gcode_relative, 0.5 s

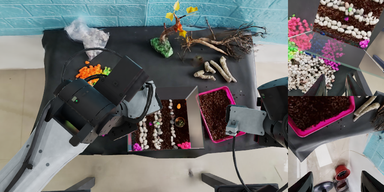R 242 -272 226, 34 -24 -91, 93 -3 36, 56. L 252 76 208, 8 -16 -98, -93 -38 -2, 24. Camera 174 37 729, 24 -2 -97, -3 -100 1

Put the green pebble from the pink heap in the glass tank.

T1 G91 G1 X0.0 Y0.0 Z0.0 A0.0 B0.0 C0.0 S56.0
T2 G91 G1 X-2.2 Y52.5 Z9.1 A-0.2 B-0.1 C0.0 S25.0
